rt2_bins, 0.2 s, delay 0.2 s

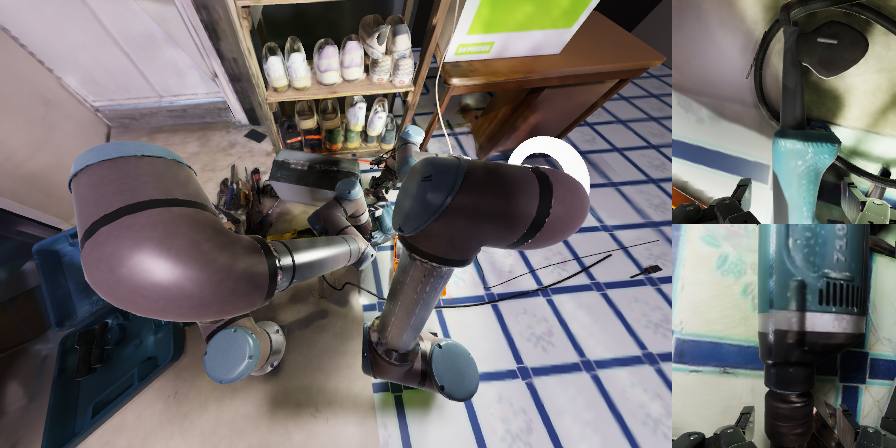R 641 -163 45, -5 21 -98, -24 95 21, 69. L 379 -104 38, -18 -31 -93, 94 24 -26, 76. Camera 77 -3 770, 47 5 -88, 5 -100 -3

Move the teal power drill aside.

0 128 128 128 128 128 128 66 128 128 128 128 128 128 47
